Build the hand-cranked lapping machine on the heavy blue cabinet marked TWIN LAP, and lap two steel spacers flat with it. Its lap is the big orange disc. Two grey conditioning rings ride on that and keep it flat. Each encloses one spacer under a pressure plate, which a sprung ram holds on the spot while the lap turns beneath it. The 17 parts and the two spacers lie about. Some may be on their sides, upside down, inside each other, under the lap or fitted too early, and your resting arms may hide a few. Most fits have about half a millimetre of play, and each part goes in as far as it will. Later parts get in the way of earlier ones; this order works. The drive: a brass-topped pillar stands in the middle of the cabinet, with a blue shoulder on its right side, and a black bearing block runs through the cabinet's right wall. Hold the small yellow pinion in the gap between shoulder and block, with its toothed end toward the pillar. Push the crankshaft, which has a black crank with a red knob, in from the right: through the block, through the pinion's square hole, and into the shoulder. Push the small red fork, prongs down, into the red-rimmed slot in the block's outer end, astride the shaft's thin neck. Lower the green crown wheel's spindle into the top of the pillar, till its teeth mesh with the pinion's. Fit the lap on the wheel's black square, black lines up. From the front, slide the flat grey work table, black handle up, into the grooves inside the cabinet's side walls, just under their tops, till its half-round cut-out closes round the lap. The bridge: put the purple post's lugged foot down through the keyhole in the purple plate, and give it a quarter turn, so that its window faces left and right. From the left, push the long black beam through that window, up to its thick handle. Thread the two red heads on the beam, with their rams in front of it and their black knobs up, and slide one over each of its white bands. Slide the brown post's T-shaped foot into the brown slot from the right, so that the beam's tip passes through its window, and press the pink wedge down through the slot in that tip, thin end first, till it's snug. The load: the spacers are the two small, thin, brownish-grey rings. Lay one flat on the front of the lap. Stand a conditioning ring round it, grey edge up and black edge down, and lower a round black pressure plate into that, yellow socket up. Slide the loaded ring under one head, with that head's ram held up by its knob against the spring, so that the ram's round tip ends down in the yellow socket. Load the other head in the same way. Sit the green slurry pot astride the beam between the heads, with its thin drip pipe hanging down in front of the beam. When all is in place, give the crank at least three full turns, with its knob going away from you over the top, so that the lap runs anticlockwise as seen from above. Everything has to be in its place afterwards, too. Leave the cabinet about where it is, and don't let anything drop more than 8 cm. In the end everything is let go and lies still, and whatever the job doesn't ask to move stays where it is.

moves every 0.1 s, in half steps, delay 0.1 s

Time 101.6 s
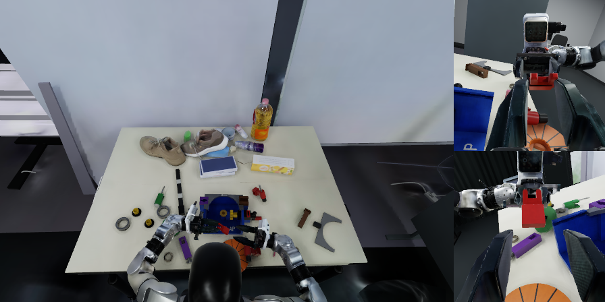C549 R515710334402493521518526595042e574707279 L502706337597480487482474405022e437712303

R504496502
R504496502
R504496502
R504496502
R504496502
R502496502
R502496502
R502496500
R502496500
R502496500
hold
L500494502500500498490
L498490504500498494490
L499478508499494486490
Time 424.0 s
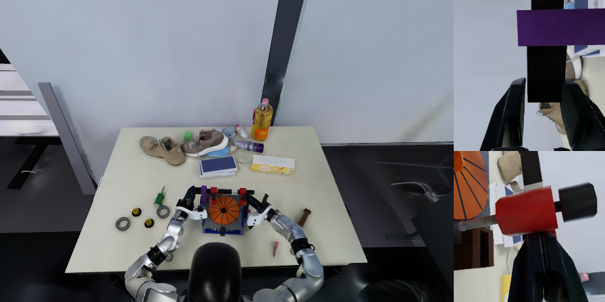C549 R527708371428510569510404525000e571693297 L475708379531500595499600500026e436714299

R478498500
R480496499
R482496499
R482496499
R482496499
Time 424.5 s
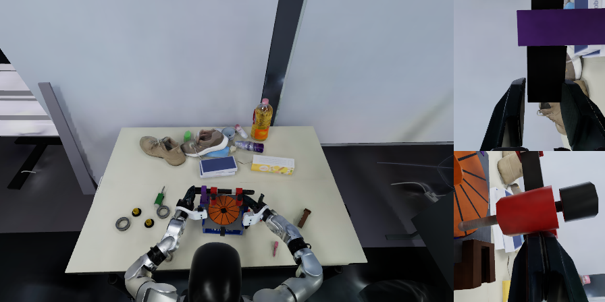C549 R523708372428510569511404526000e571694298 L475708379531500595499600500026e436714299

R484496499
R490496499
R494496500
R494496500
R496496500
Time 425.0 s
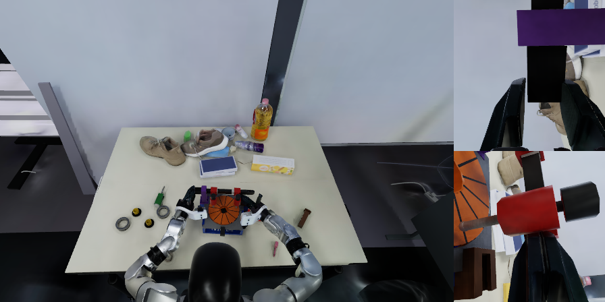C549 R521708372429510569511404526000e571694298 L475708379531500595499600500026e436714299

R496496500
R498496500
R498496500
R496496500
R496494500
R498496500
R496496498
R496494498
R498494500
R498496500
R498496500
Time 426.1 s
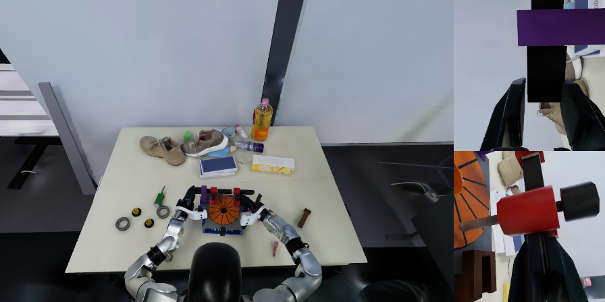C549 R521708372428510569511404526000e571694298 L475708379531500595499600500026e436714299

R498496500
R498496500
R496494498
R496494498
R494494498
R494494496
R496494498
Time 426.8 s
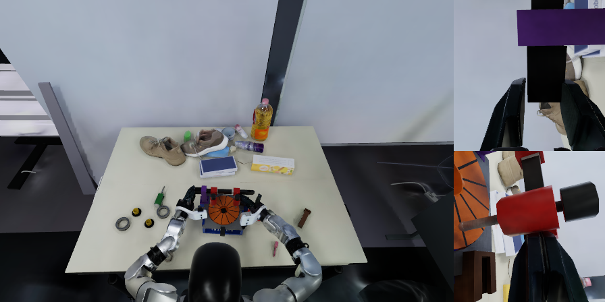C549 R520708371428510569511404526000e571694298 L475708379531500595499600500026e436714299

R496494498
R498496498
R498496500
R498496498
R498496498
R498496500
R498496500
R498496498
R498496498
R498496498
R498496500
R498496500
R498496498500500500500
R500496498
R498496498
R498496500
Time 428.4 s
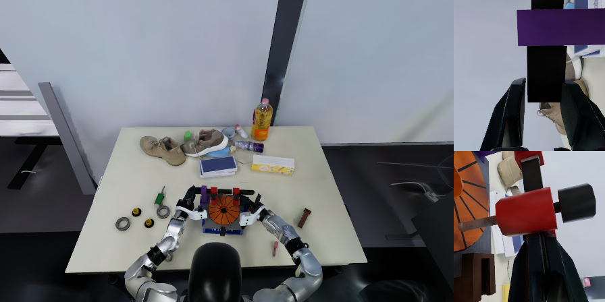C549 R520708371429510569511404526000e571694298 L475708379531500595499600500026e436714299

hold
hold
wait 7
R498500498
R496500498
R494500498
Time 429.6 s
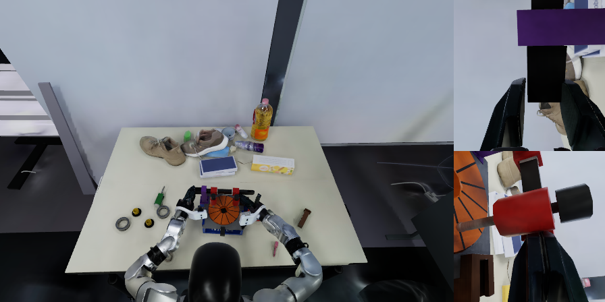C549 R520707371428510569511404526000e571694298 L475708379531500595499600500026e436714299

R494500500
R496500500
hold
hold
hold
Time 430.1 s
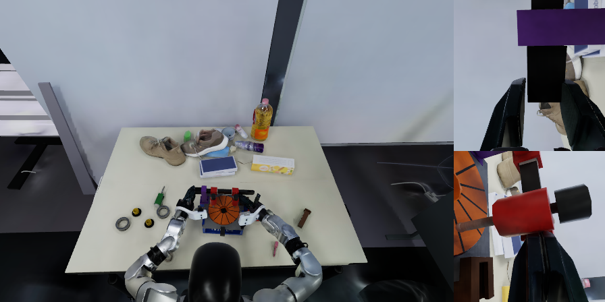C549 R519707371429510569511404526000e571694298 L475708379531500595499600500026e436714299

R504500494
R509498487
R517498481
R521498480
R519496483
R515494485
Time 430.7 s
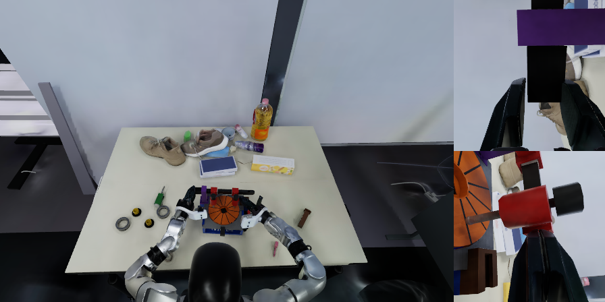C549 R522707368428511569510404526000e573692295 L475708379531500595499600500026e436714299

R515496487
R515498487
R515498489
R515498489
R512498493
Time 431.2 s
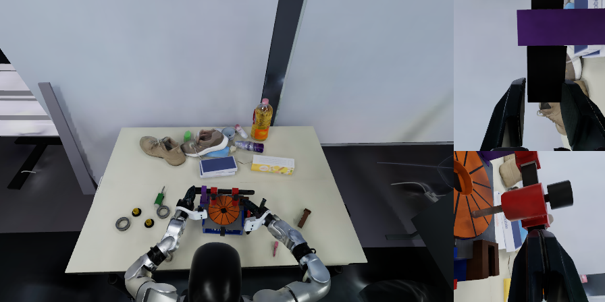C549 R524706365428510569511404526000e575691293 L475708379531500595499600500026e436714299

R508500497
R504500500
R506502500
R506502502
R508502501
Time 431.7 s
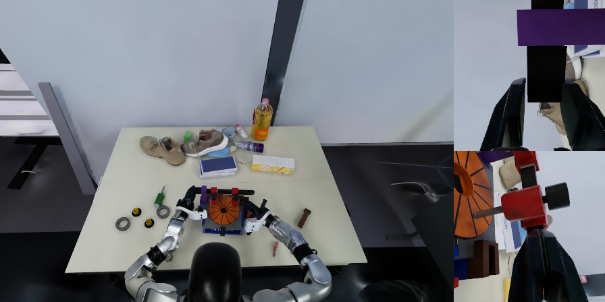C549 R524706364428510568511404526000e575690292 L475708379531500595499600500026e436714299

R508502501
R508502501
R506502502
R508502501
R508502501
R506502502
R506502502
R514498499500504498500
R522496496498504496500
R541488487497504490500
R551484480495502488500
R564478473495504482500
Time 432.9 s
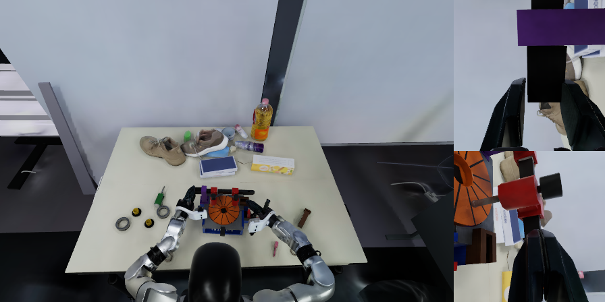C549 R529704363429513569507404526000e576688289 L475708379531500595499600500026e436714299

R568478471493504480500
R560482474493502482500
R564484475493502480514
R574486475492504476506
R577486476492504474500
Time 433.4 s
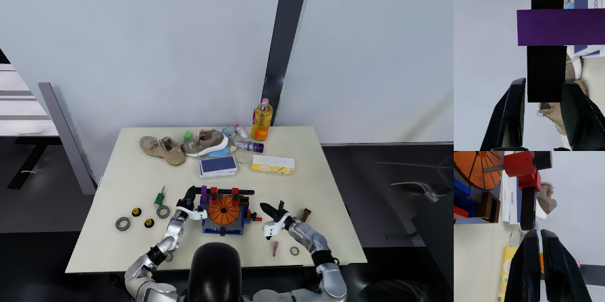C549 R540700358432525569495405530003e579680283 L475708379531500595499600500026e436714299

R579488478492504473500 L500500502500502500490
R583496478492506467500
R569498483492506473505 L500500502500504500490
R569510487492506467508
R573520489489506463507
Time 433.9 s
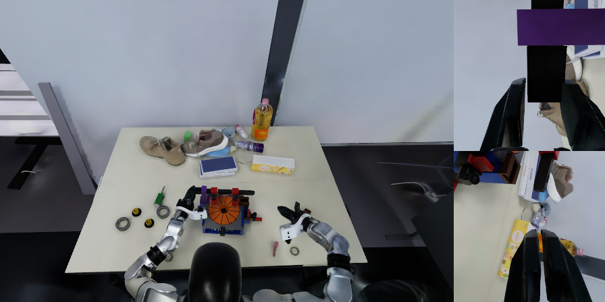C549 R557698353442545568473410536005e579674279 L476708379532500595499600500026e435714299

R581530488487508455510
R581534488487510453507
R580538490486510451510
R580540490486510451507
R580540490485510453510
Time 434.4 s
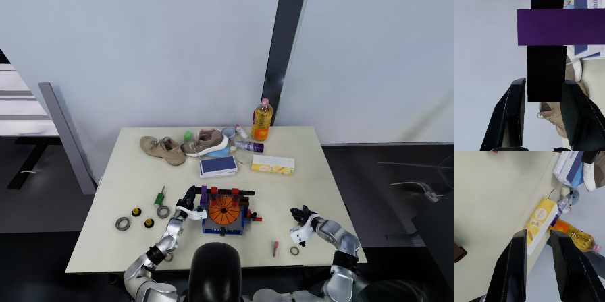C549 R571703351461565565448426543020e579673280 L475708379533500594499600500026e435713299

R582538490485508453507
R580540490485508453510
R581542488484510451507
R572548493484510451509
R562552500486510451506
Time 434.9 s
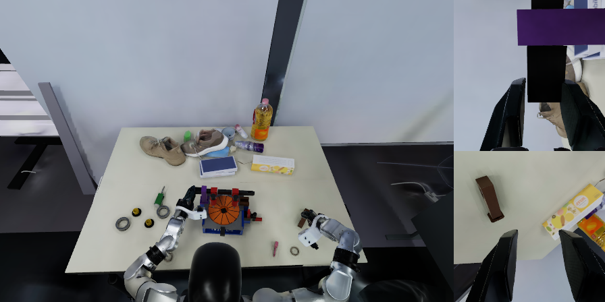C549 R584709350485579560430449550034e578673283 L475708379533500594499600500026e435713299

R549566511487508453505
R541578513486508451500
R527578518487508457500
R521568517491508463500e499542518
R519556515494508470500e497540518
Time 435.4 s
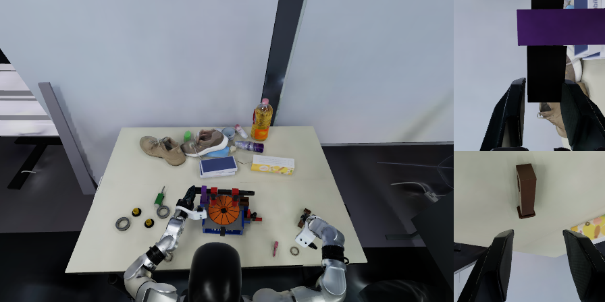C549 R591722353513584553419478555040e578677285 L475708379533500594499600500026e435713299

R521526511498508478500
R519514513501506482500
R513520507497504484500
R511524507497504486500
R512522501497504486500
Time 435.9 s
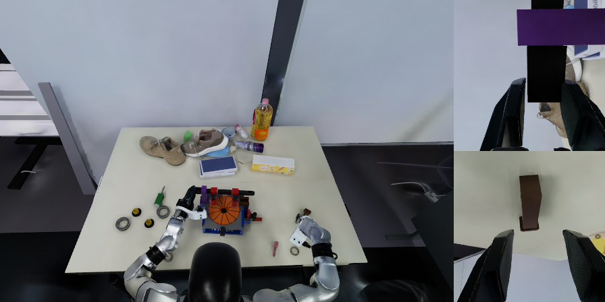C549 R590731356525583550418490556040e577684289 L475708379533500594499600500026e435713299

R512518503497504488500
R514516499497504488500
R514518497497504490500
R516514499499504490500
R512518499497504490500
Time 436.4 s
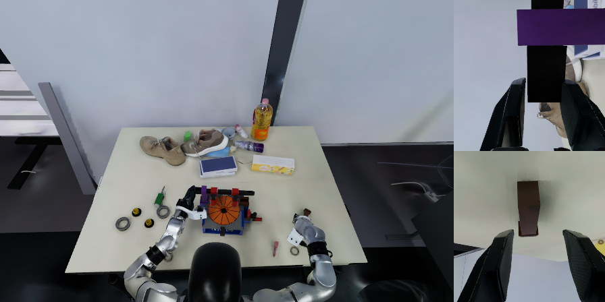C549 R590735358530582549418496557040e576686291 L475708379533500594499600500026e435713299

R512514497495504492500
R516508495498504494500
R518502493498502494500
R514500495
R516502493498502494500
